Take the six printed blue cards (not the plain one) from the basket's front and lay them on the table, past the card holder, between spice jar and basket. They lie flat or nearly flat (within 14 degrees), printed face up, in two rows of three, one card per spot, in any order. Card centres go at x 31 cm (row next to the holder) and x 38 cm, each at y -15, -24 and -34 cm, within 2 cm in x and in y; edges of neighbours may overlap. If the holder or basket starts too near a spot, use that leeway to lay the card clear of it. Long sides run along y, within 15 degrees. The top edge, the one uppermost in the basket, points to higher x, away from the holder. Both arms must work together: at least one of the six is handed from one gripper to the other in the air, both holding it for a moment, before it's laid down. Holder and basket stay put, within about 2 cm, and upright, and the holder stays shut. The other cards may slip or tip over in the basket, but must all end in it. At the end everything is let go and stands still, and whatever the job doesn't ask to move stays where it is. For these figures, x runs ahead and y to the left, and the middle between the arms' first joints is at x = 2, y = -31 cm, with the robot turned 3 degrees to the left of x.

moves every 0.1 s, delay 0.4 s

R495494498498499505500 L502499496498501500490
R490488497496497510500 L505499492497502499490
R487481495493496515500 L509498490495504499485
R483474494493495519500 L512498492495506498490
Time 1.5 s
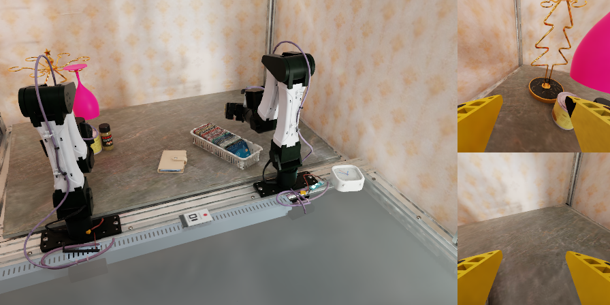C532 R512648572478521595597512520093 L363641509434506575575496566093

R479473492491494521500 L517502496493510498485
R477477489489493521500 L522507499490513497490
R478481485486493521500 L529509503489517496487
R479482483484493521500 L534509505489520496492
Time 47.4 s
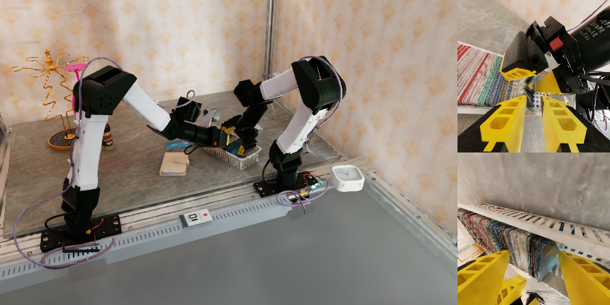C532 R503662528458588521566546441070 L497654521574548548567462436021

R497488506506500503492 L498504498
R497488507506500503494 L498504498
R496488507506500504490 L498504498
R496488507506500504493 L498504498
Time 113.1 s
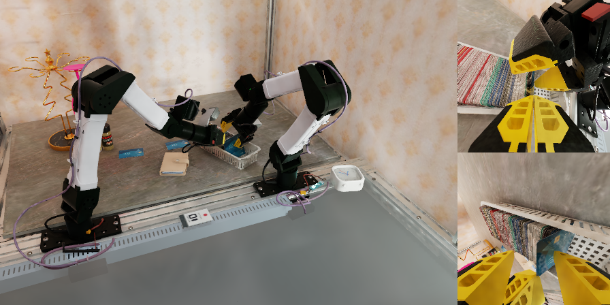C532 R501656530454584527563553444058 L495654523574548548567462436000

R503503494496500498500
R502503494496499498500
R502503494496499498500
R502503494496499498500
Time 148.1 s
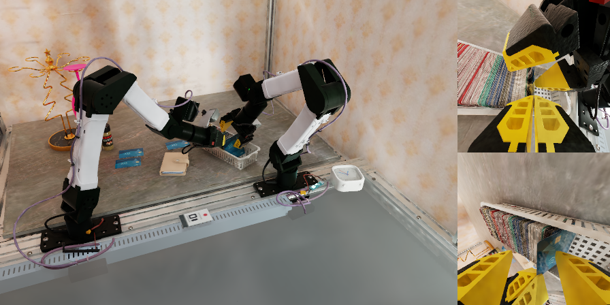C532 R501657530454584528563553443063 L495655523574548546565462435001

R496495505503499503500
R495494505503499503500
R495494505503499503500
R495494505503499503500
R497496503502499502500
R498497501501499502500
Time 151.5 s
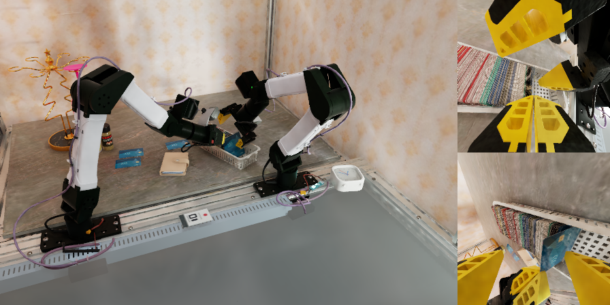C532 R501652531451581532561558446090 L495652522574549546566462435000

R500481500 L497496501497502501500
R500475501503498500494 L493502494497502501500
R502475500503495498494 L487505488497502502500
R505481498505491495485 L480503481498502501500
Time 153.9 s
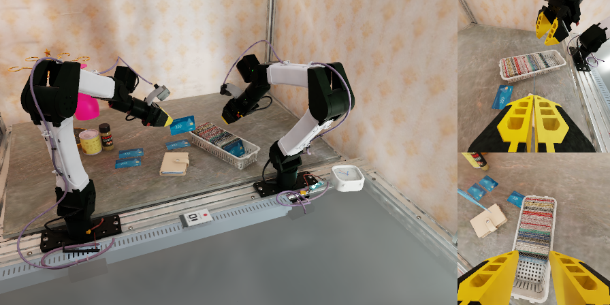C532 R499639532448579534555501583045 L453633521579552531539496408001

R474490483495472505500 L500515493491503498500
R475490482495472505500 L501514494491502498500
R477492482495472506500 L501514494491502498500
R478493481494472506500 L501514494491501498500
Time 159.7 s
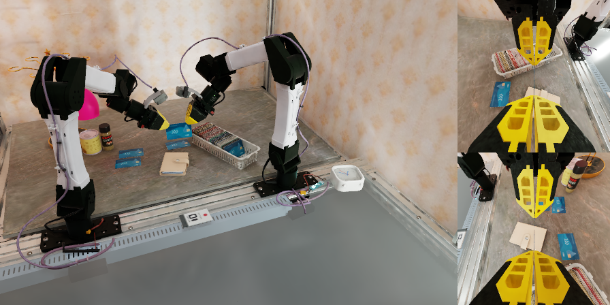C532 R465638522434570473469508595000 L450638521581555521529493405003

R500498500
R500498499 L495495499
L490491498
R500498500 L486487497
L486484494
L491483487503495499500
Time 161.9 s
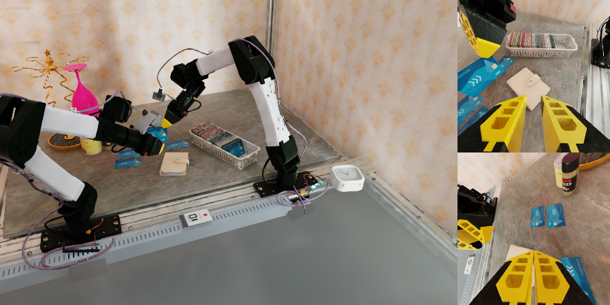C532 R443646529436563456478540589000 L446644500559555560571500430022

R487504498496501504500 L496490508507493497500
R489506498497500504500 L497492506506494497500
R491507498497500503500 L497492505506495497500
R494509497497499502500 L498492505506495497500
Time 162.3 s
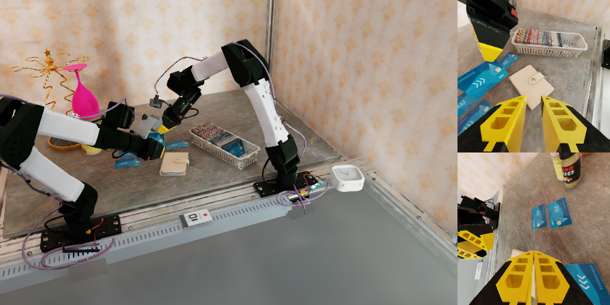C532 R440651528436559451483552584000 L445647499553554565577501436022

R496511497497499502500 L498492505506495498500
R497511496497499502500 L497492505506495498500
R500509496498499501500 L497492505506495498500
R502508496498500500500 L498492505506495497500
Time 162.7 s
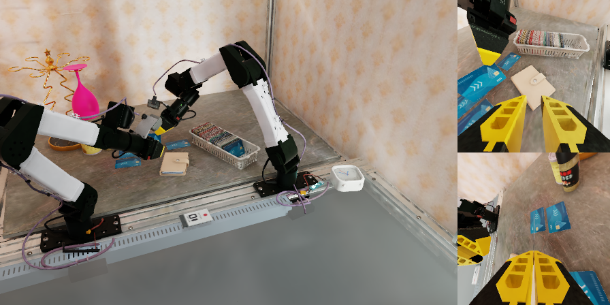C532 R437652528435558451483552584000 L445647500552554566578501437022

R502507496 L498492505506495497500
R502506497 L498492505506495497500
R501504497 L498492505506495498500
R500503498 L498492505506495498500
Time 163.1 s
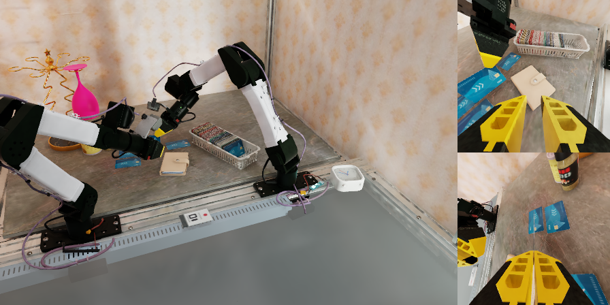C532 R437654528434557451483552584000 L445647500552554566578502437022

R501503498 L498491505506496498500
R501503498 L498491504506496497500
R501503498 L498491504506496497500
R501503497 L499491504505496497500
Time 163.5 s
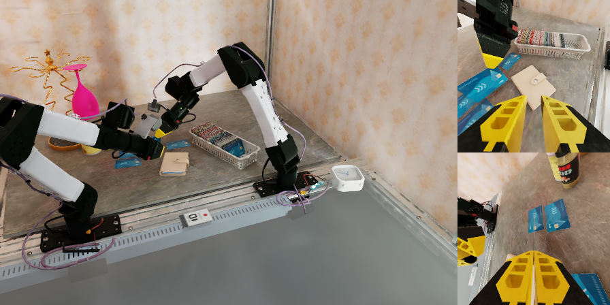C532 R437655528435558451483552584000 L444647500551554567578502438022

R501503497 L499490504505497498500
R501503498 L499490505506497498500
R500502498 L499490505506497498500
R500502498 L499490504506497498500
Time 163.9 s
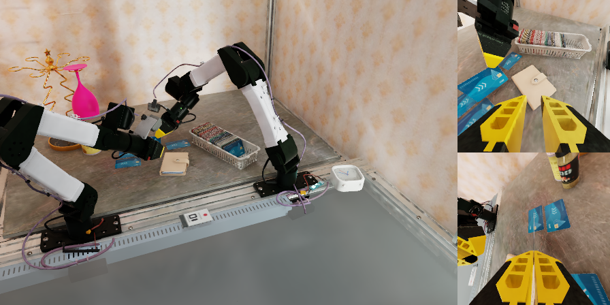C532 R437655528435558451483552584000 L444648500551554567579502439022

R500502498 L499490504506497498500
R500502498 L499490504506497498500
R500502498 L500490504506497498500
R500501498 L500490504505497498500
R500501498 L499492504504498498500
L499494504504498498500
L499494504504498498500
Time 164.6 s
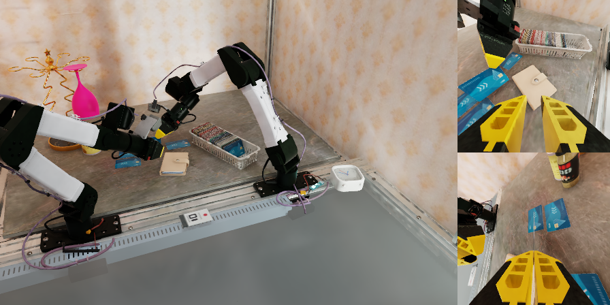C532 R437655528435558451483552584000 L444647500551554568579502439022

L499494503504498498500
L499495503503498498500
L498495503503498498500
L499495503503498498500
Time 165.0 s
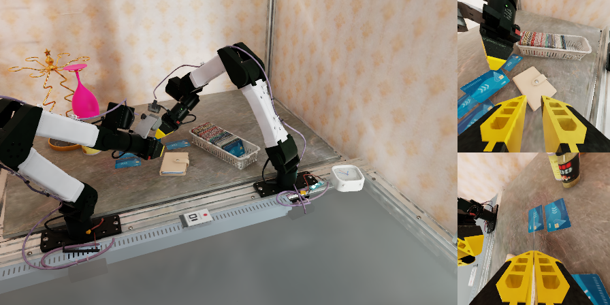C532 R437655528434557451483552583001 L444646500551552569579503439022

L499495503503498498500
L499495503503498498500
L499495503503498498500
L499495503503498498500
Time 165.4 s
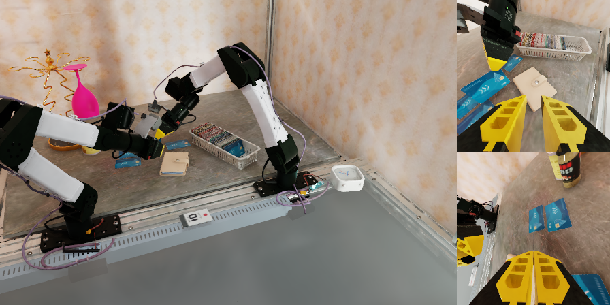C532 R437655528434557450483553583001 L444646500551552569579503439022

L499495503503498498500
L498495503503498498500
L498495503503498498500
R501505499499500499500 L499496502502498499500
R502509498498500498500 L499496502
R502511497498500497500 L499496502502498499500
R502511497498500497500 L499496502502498499500
R502509498 L499496502502498499500
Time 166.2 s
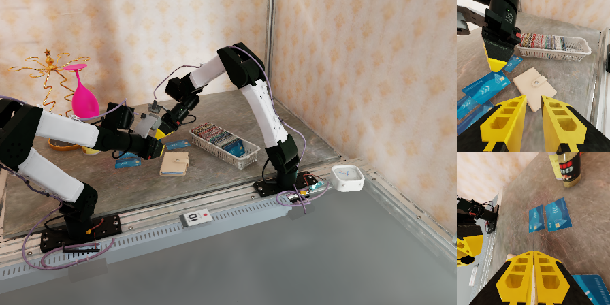C532 R437656528434557450483553583001 L444646500551551569580503439022

R501507499499500498500 L499496502
R501506499 L499496502
R500505500 L499496502
R499501500 L499496502
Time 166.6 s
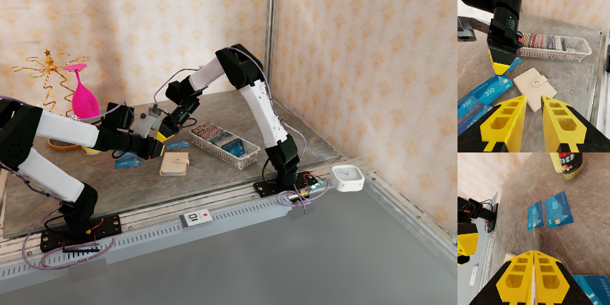C532 R438659527436557449484556582001 L444646500551551569580503440022

R499498501 L499497501
R499497501 L499497501
R499498501 L499497501
R499498501 L499498501
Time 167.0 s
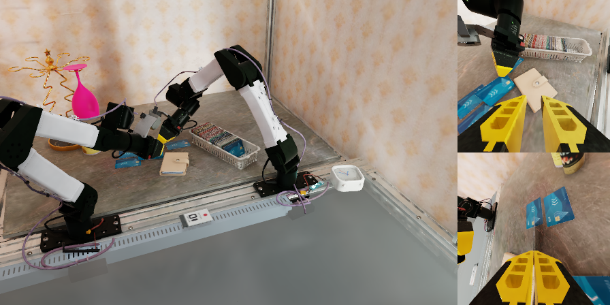C532 R438661527437557448485557581001 L444646500550551570580503440022

R499497501 L499498501
R499498501 L500498501
R499498501 L500498501
R499497501
R499498501
R499498501
R499498501
R499497501
R499497501
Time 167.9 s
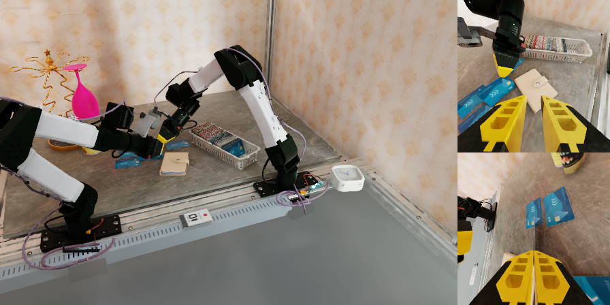C532 R438661527437557448485557581001 L444645501550550571581503441022

R499498501
R499498501
R499497501
R499499500500500500526
R499500500500500500526
R499500500500500500540
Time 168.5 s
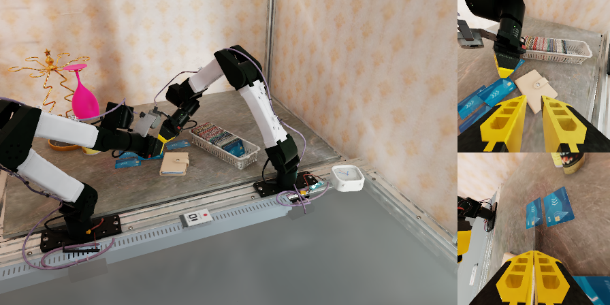C532 R438661527437557448485557581001 L444645501550550571581503441022

R499500500500500500527
R499499500500500500516
hold
hold
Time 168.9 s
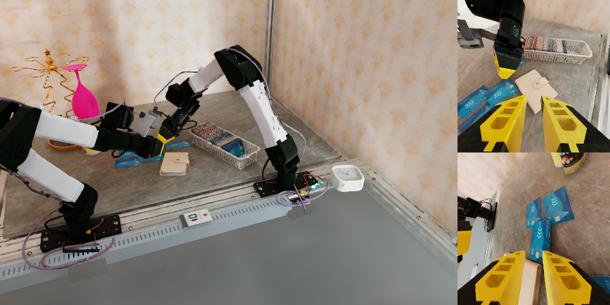C532 R438661526437557448485557581031 L444645501550550571581503441022

hold
hold
R499495504
R498490507
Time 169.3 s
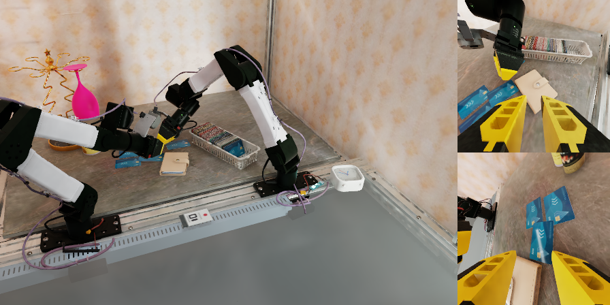C532 R438661526437557448485557581052 L444645501550550571581503441022

R499478508
R501466509
R508457506
R513451504
R513458503
R512464504
R509469503502500503500
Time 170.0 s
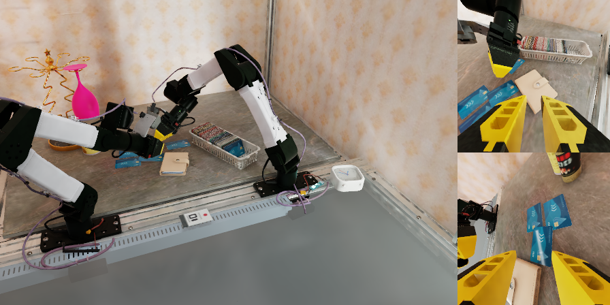C532 R436657528436557448485557581052 L444645501550550571581503441022

R507472502503500503500
R506472503504500504500
R506472504504500504500
R506473504504500504500
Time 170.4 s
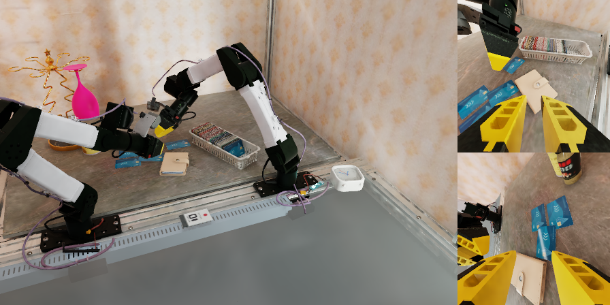C532 R438653528438558446486559579052 L444645501550550571581503441022

R506473504504500504500
R506474504504500504500
R506474504504500504500
R506474504504500504500
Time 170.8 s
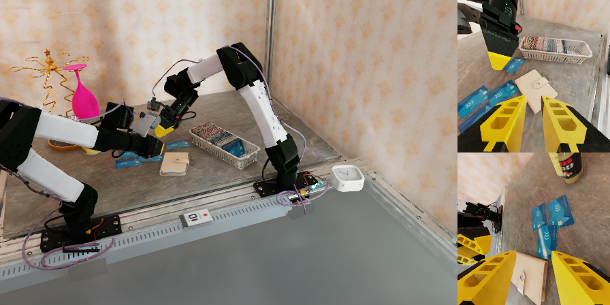C532 R438652528438558446487560579052 L444645501550550571581503441022

R506474504504500504500
R506474504504500504500
R505476503503500504500
R503483502502500502500
R501493500
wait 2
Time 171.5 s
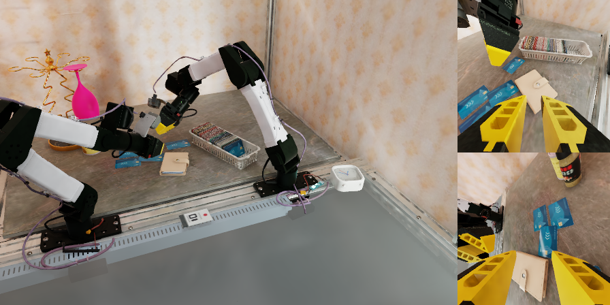C532 R439649529437557447485558580052 L444645501550550571581503441022

hold
hold
R498500501
R498501501
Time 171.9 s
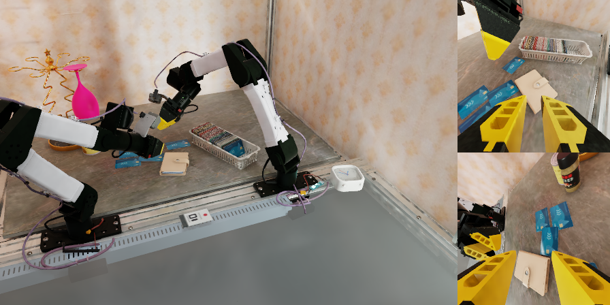C532 R440646529437557448485557581052 L444645501550550571581503441022

R499502501
R500503500
R500503500
R499503500
